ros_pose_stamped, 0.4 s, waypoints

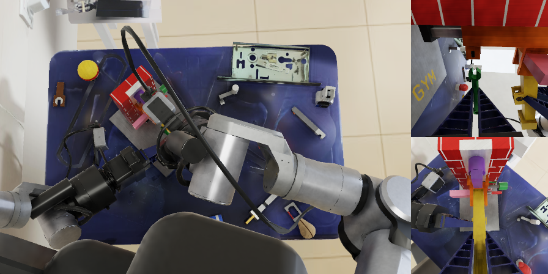R 306 107 187, 23 42 -88, 88 -48 0, 18. L 298 122 102, 79 -60 -11, 11 -4 99, 9. Camera 138 -1 1166, 18 5 -98, 28 -96 0
right_pose: {position: {x: 0.3058, y: 0.1067, z: 0.1870}, orientation: {x: -0.833, y: -0.496, z: -0.211, w: 0.124}}
right_gripper: {position: 0.0180}
left_pose: {position: {x: 0.2985, y: 0.1221, z: 0.1021}, orientation: {x: 0.661, y: 0.344, z: 0.288, w: 0.601}}
left_gripper: {position: 0.0094}

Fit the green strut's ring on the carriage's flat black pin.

right_pose: {position: {x: 0.3058, y: 0.1068, z: 0.1870}, orientation: {x: -0.833, y: -0.495, z: -0.210, w: 0.125}}
right_gripper: {position: 0.0000}
left_pose: {position: {x: 0.3070, y: 0.1277, z: 0.1017}, orientation: {x: 0.632, y: 0.323, z: 0.315, w: 0.631}}
left_gripper: {position: 0.0000}
